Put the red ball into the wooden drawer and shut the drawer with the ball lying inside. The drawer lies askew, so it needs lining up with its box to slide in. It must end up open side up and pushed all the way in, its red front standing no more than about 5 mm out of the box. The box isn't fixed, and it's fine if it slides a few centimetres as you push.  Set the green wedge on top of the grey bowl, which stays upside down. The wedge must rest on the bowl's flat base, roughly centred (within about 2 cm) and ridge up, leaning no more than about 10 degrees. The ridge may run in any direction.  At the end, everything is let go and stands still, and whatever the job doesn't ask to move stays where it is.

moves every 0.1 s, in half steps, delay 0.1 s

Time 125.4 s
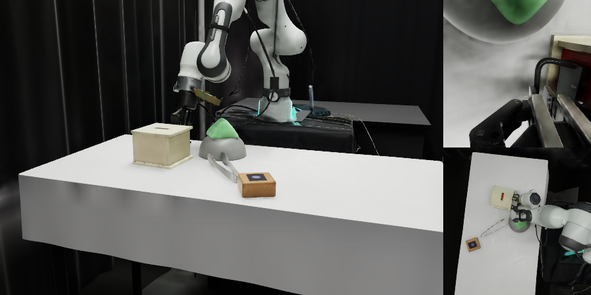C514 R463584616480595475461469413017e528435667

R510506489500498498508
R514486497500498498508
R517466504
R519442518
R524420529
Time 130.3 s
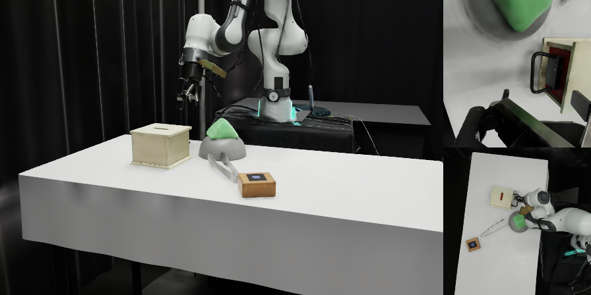C514 R469560623482595475461469413086e544420688

hold
hold
hold
hold
hold
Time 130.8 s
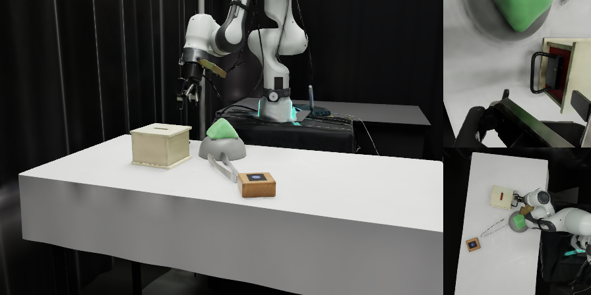C514 R469560623482595475461469413086e544420688

done
